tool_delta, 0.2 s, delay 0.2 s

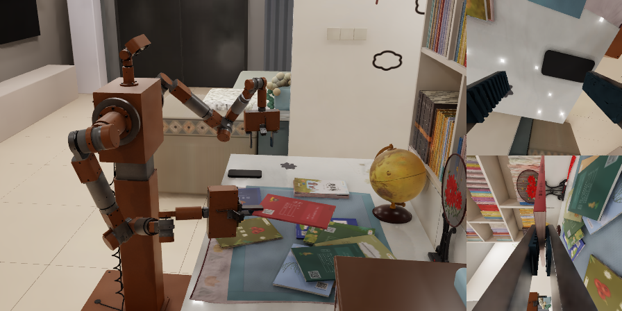R 78 685 1378, 98 5 19, -4 100 -3, 6. L 129 724 2134, 1 100 0, -99 1 -15, 88. Base. Head 0 52. Camera 877, 0 34 94, 100 0 0

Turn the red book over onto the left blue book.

R459500520500494502494 L500500500500500500499 B500500500 E500499
